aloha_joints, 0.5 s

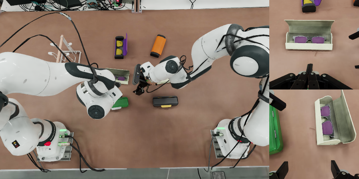R joints 30 37 18 -121 -79 188 43, 293 34 44, 7 52 -85, 99 -16 -1, 88. L joints -54 4 -10 -154 91 151 -139, 248 164 88, 58 -10 -81, -14 -99 1, 0. Camera -97 36 1024, 35 0 -94, -1 -100 -1
[-0.934, 0.065, -0.173, -2.687, 1.585, 2.639, -2.431, 0.00, 0.521, 0.652, 0.319, -2.104, -1.371, 3.286, 0.742, 0.99]

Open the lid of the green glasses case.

[-1.057, -0.030, -0.298, -2.777, 1.366, 2.547, -2.474, 0.00, 0.406, 0.652, 0.502, -2.178, -1.284, 3.232, 0.539, 1.00]
